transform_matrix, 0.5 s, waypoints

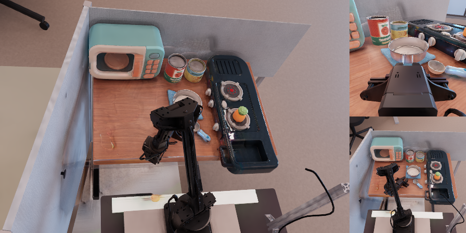R 292 -12 34, 81 -55 -21, -57 -82 0, 18. Camera -197 246 890, 50 -25 -83, -14 -97 21
matrix: 0.173 -0.566 0.806 0.292 -0.114 -0.824 -0.555 -0.012 0.978 0.004 -0.207 0.034; gripper: 0.018

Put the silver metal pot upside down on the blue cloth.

matrix: -0.347 -0.453 0.821 0.294 -0.666 -0.497 -0.556 -0.013 0.660 -0.740 -0.130 0.075; gripper: 0.000
